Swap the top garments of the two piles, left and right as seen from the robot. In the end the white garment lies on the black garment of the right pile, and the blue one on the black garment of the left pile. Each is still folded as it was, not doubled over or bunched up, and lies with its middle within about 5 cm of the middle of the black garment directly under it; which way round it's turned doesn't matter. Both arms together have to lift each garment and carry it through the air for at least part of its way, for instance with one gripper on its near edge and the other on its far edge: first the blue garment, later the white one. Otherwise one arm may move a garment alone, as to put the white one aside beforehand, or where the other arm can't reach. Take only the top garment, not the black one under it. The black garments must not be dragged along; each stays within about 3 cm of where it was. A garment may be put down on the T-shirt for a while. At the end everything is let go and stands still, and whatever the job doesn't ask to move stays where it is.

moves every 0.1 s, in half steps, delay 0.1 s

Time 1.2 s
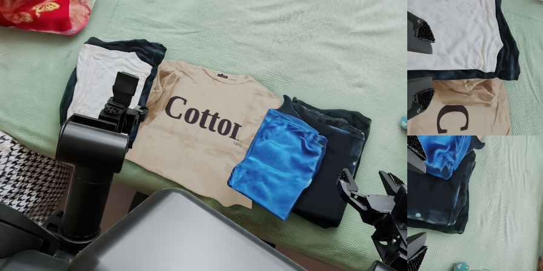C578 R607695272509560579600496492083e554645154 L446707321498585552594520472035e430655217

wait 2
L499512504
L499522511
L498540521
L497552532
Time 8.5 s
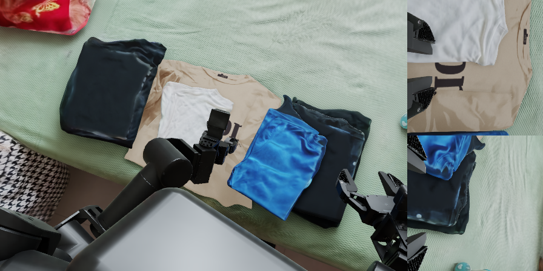C578 R606695272509561579600496491083e553644153 L516729301526587543594489466034e438656223

R455512457493508513488e494468454 L511452507501502496500e483500526
R437518440488508514476 L514434512500502494500e479502534
R429518432488512516480 L511426515501504497500
R420518431489512518473e454454447 L523422514503504495500
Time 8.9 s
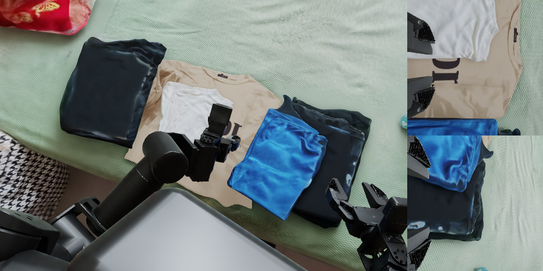C578 R597698262509566575599504485066e549639146 L518719301527587542593487465034e436656227

R421518428489512518481e464444444 L524424516502504493500
R422520424489512518480 L536434520501506491500e504500547
R420520424489512520487 L546444528501508489500e499498565
R421518428489512518492e464436457 L563462533502516487500
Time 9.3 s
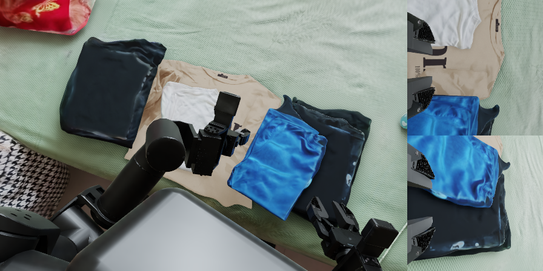C578 R579702246506573569595518474038e537628135 L525704304535585540590482460034e439656234

R424518429489512518500e476432457 L576472535501518483500
R434516435488510516500 L571482533500516485500
R443514444490510514500 L564486530500514487500e500484573
R460508464495506510500e503458476 L547490523501510491500e487484567
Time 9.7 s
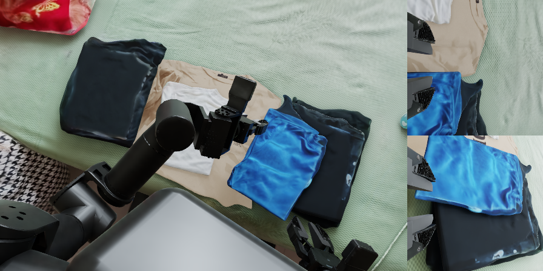C578 R566705233503578563590526464036e532617129 L540700309549580535582472450034e441654245

R473506475498504507500e519468480 L525494520503508495500
R490504486 L515496508
R494504494 L506496505
hold
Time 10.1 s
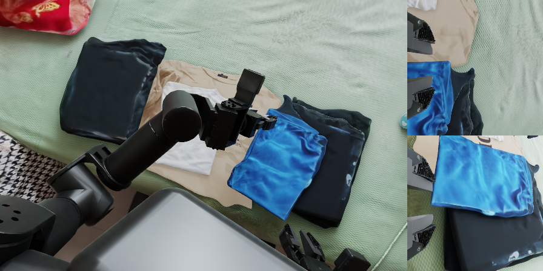C578 R563706230502578562588528462036e533613126 L544700311552579534580470447034e440653252

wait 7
R500508506 L506510505
R500518513498500501500 L511518509
R502532527e547538511 L522536516499500503500
R503542537498498501500e562548517 L532548522e519484540
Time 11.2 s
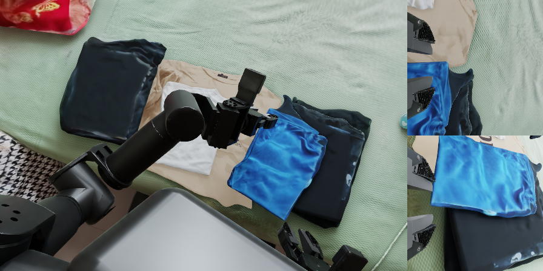C578 R563709233502579561588528462036e535616128 L546704314551579534580471447034e442652255

R502544535 L531546520496500501500e516482543
R500538534 L522542518
R499530525e541528517 L519532515
R498524521e551518509 L518524509
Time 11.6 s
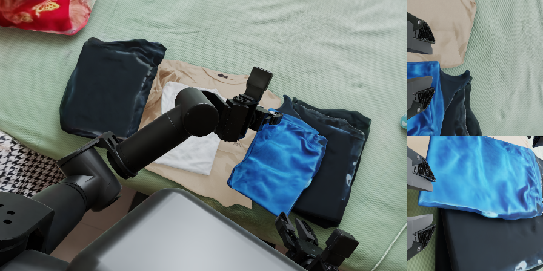C578 R563716238501579561588528462036e542623131 L551711317551580533580470448034e445650260

R500518515 L512516505e503488524
R497512511 L509512503e498488526
R500504506501500502465e522504504 L499508504501500502466
R501500504500500500465e521500500 L498504501501500502466
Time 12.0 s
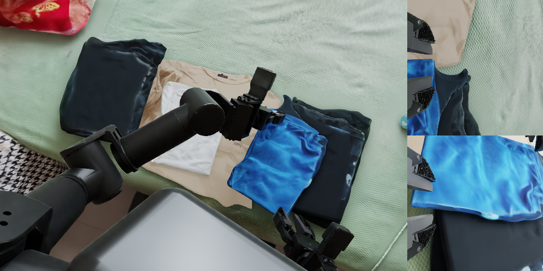C578 R563720241500580561588528462031e548625132 L553714318551579533580470448029e446648263

R504500501499500498474 L497502499501500502475
R500500500500500500491 L498506494499500503491
R500500500500500500491 L499506496498500501492
R500500500500500500491 L499506496498500501492
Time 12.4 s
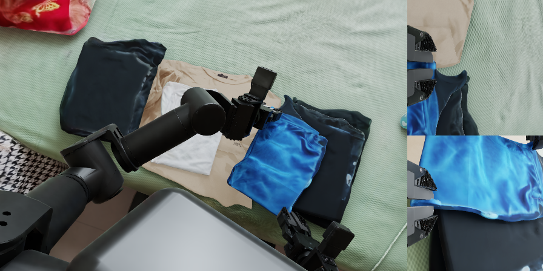C578 R563720241501580561588528462010e550625132 L553714319551580533580471448009e447648264

R498490501499500503491 L499496496
R497478499 L499486498497500503492
R499450498497500503491 L503462501495500504492
R502428499495500504491e529478487 L508442506495500504492e506482534
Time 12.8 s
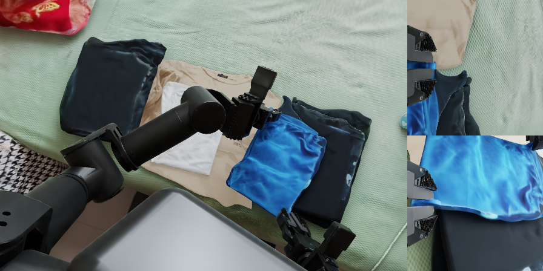C578 R562716240498581558587530462010e552624131 L552712318548582531581472449009e447647265

R505434503496500501491e534480489 L511442509496500501492e503480537
R504452501498498501491 L509454510
R499476498 L505474509
R502492499 L504486507
